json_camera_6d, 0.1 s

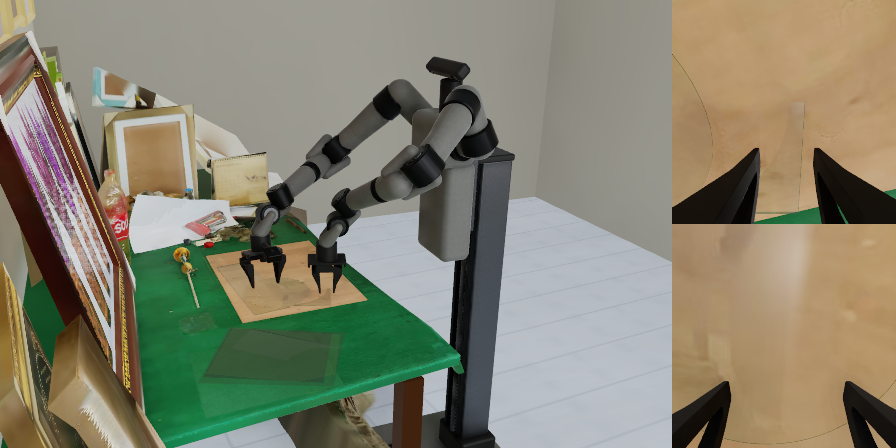R -198 161 1898, 9 98 15, -90 15 -41, 70. L -25 176 1846, 0 94 34, 100 -2 4, 34. Camera 821, 0 -94 -34
{"right": {"position": [-0.198, 0.161, 1.898], "rotation": [0.424, 0.100, -0.900, -0.901, 0.150, -0.408], "gripper": 0.070}, "left": {"position": [-0.025, 0.176, 1.846], "rotation": [-0.044, -0.341, 0.939, 0.999, -0.016, 0.041], "gripper": 0.034}}

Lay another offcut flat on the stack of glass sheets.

{"right": {"position": [-0.182, 0.178, 1.917], "rotation": [0.407, 0.111, -0.907, -0.903, 0.200, -0.381], "gripper": 0.072}, "left": {"position": [-0.021, 0.183, 1.849], "rotation": [-0.036, -0.340, 0.940, 0.999, -0.006, 0.036], "gripper": 0.034}}
